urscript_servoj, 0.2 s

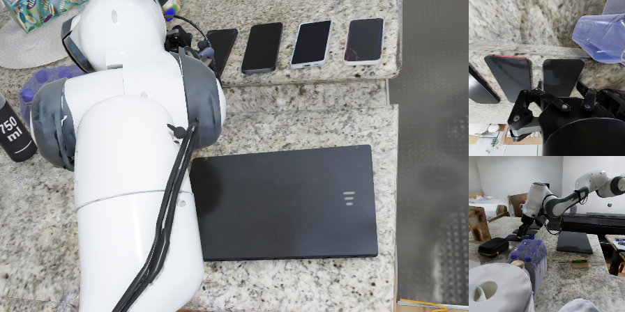R joints 7 58 14 -55 -26 133 33, 849 199 124, 37 -4 -93, 9 100 0, 87. Camera -144 -184 789, 69 21 -69, 6 -97 -24
servoj([0.1225, 1.0197, 0.2429, -0.9669, -0.4495, 2.3176, 0.5686])
rq_move(1)

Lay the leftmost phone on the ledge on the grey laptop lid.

servoj([0.1225, 1.0197, 0.2428, -0.9669, -0.4495, 2.3188, 0.5686])
rq_move(11)
